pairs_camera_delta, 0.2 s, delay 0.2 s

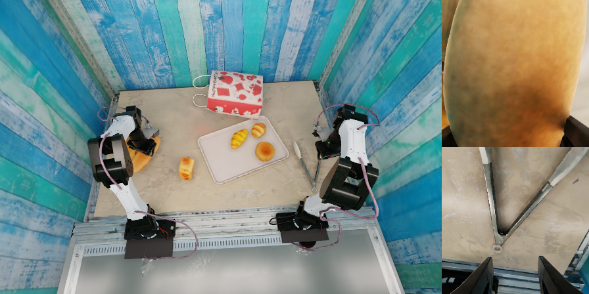R 412 39 939, 2 50 86, 96 -24 12, 34. L -339 23 1067, 2 51 86, 91 34 -23, 58. Camera 980, -2 -49 -87

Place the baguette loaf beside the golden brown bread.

R: position x=+0 y=+0 z=+0 rotation rx=+0.0 ry=+0.0 rz=-0.1 grip=+1 | L: position x=+54 y=+25 z=-59 rotation rx=+2.8 ry=-8.2 rz=-14.9 grip=-41
